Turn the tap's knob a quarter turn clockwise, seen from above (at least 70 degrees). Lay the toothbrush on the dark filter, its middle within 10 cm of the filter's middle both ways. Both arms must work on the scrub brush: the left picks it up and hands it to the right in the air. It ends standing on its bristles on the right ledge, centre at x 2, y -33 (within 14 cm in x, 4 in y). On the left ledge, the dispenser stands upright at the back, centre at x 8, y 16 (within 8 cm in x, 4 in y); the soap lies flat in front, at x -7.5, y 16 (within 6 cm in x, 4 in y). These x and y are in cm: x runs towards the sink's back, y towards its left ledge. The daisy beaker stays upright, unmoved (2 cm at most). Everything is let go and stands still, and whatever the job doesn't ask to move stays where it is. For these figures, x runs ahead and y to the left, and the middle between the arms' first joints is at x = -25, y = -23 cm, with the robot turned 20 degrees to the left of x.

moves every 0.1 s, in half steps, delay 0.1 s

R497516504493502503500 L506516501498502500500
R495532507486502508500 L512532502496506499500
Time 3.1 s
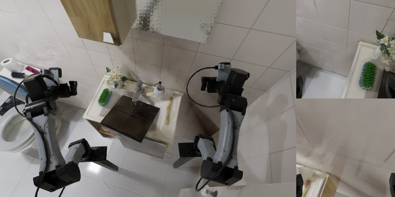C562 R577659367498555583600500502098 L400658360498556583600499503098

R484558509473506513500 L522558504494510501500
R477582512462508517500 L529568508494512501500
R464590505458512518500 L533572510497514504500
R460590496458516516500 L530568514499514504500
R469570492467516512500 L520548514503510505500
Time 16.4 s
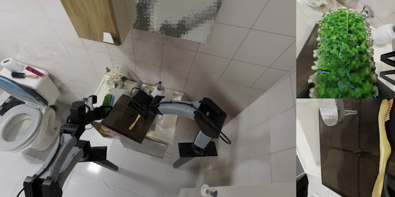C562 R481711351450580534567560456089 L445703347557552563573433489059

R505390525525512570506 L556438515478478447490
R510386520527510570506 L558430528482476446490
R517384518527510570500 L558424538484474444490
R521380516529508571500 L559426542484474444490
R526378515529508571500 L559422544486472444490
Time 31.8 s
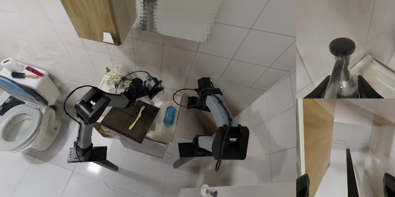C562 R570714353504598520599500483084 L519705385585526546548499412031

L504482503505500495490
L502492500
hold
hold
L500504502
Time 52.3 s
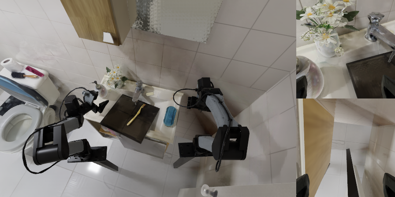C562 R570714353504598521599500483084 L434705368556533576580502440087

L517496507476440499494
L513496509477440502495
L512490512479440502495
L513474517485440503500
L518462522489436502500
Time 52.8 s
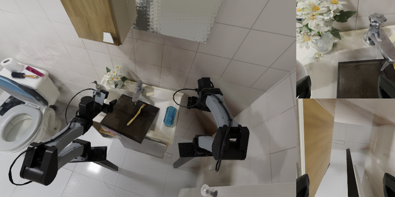C562 R570714353504598521599500483084 L446704366539545580590498457079

L520460522491434502500
L529468528491430502494
L535478531489428504494
L517484528493438503500
L516484532498438502500
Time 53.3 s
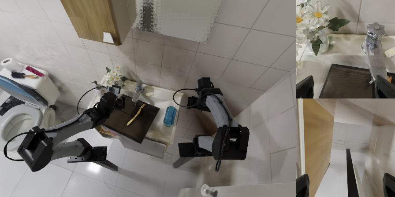C562 R570714353504598521599500483084 L461699368517553583598499481073

L524488533498438500500
L530490534498444500500
L543496533500448500494
L538502534500446500494
L531502530502454502500
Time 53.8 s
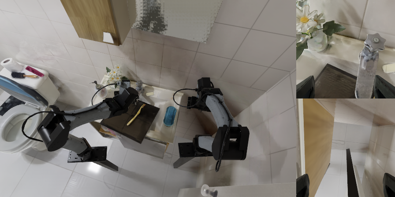C562 R570714353504598521599500483084 L471699374494558581600499508068

L535508529500456502500
L533510529499454504500
L526504525501462504500
L524510521503466507500
L514512513500468508500
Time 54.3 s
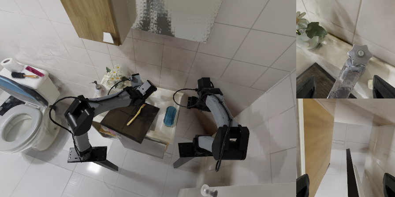C562 R570714353504598521599500483084 L481701380481562576596497527068

L521508520502470509500
L519510516504472509500
L510512510504476511500
L507508507504478513500
L505506507504482513500
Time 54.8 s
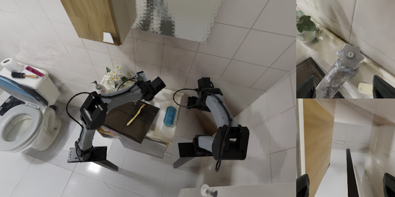C562 R570714353504598521599500483084 L488702384472565571592497539068

L503506507506484513500
L501508506506486513500
L503508507506486513500
L505508507506488511500
L503506507508490512500
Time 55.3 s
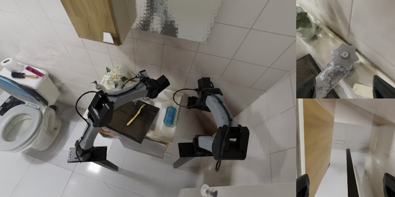C562 R570714353504598521599500483084 L491702386468566568589497545068

L498506502508492514500
L496506501508494514500
L495506503508494514500
L495506503508494512500
L495504505510496512500
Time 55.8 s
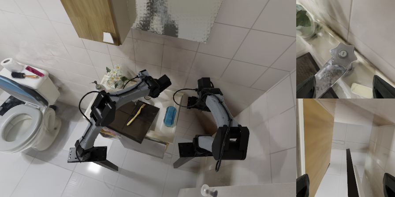C562 R570714353504598521599500483084 L491702386466566567588498547068

L493504503508496512500
L493500503506498509500
L495498503505498505500
L497496504
L500496502
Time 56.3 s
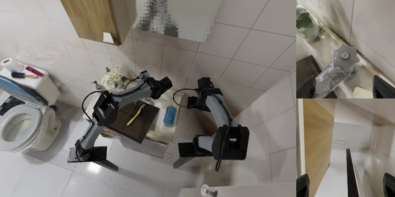C562 R570714353504598521599500483084 L490703386462562569588501548068

hold
hold
hold
L500516512498492498500
L495532524498484498500
L487546534498484500500
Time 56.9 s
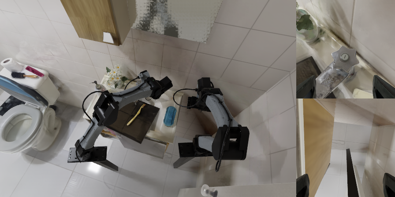C562 R570714353504598521599500483084 L492703388461561569587499550068

L473552533495486503500
L466544530495488503500
L474530528498492500500
L485524524
L490524518
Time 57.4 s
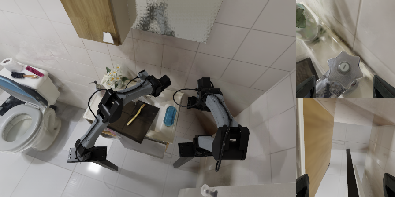C562 R570714353504598521599500483084 L488710393456562565583500556068

L489528516
L485530513
L483532515495500503500
L483530515495500503500
L486528511495500505500
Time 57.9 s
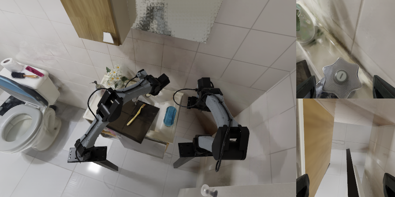C562 R570714353504598521599500483084 L486712396456561566582498557068

L489526506493502505500
L491524502493502505500
L492520500495502505460
L492520500495502505460
L492520500495502505460
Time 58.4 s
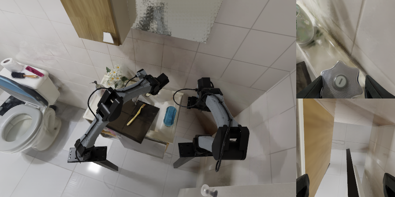C562 R570714353504598521599500483084 L486713396455561565582499557044

L495518503496502501460
L495518503496502501460
L495518503496502501460
L497518504496508501490
L497518504496516501490
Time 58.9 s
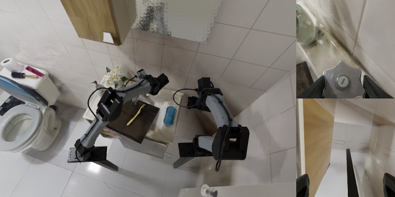C562 R570714353504598521599500483084 L486713396455561565582499557044

L497518504496528501490
L499518506494536501490
L503518507494544501490
L503518507492550500490
L503518507492554500490
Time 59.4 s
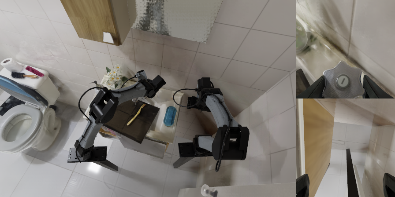C562 R570714353504598521599500483084 L486713396469559575592499539044

L505518507490558500490
L505518507490560500490
L507518507492560500490
L507518505489564502490
L507518505489564502490
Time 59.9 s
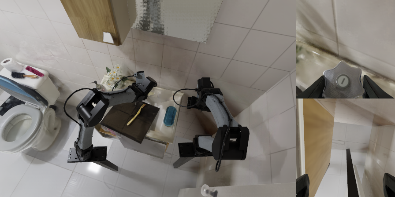C562 R570714353504598521599500483084 L486713396493559580600499509044

L507518505491566502490
L507518505491568502490
L507518505493568503490
L509518504495570503490
L509518504497570504490
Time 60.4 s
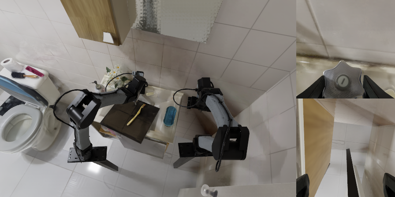C562 R570714353504598521599500483084 L486713396519562576597499476044

L512518502498570502490
L512518502500568502490
L512518502500568500490
L512518500502566498490
L514516501503564496490
